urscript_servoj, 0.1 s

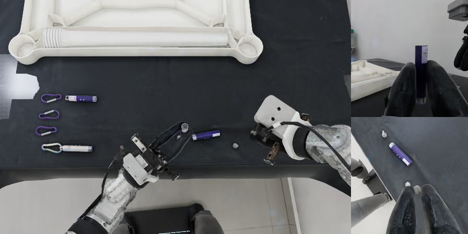R joints -57 -102 53 -19 70 31 29, 264 -194 116, 35 44 -82, 79 -62 0, 7. L joints -31 17 -42 22 -29 -45 -18, 277 -49 132, 55 -76 35, -81 -58 1, 12. Camera 149 -8 719, 26 -5 -96, -11 -99 3
servoj([-0.9976, -1.7717, 0.9314, -0.3393, 1.2268, 0.5363, 0.5009]) # right
rq_move(231) # right
servoj([-0.5351, 0.2972, -0.7324, 0.3925, -0.5045, -0.7785, -0.3164]) # left
rq_move(216) # left

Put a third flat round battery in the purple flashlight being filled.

servoj([-1.0591, -1.7350, 0.8975, -0.3855, 1.2339, 0.6356, 0.4953]) # right
rq_move(244) # right
rq_move(255) # left
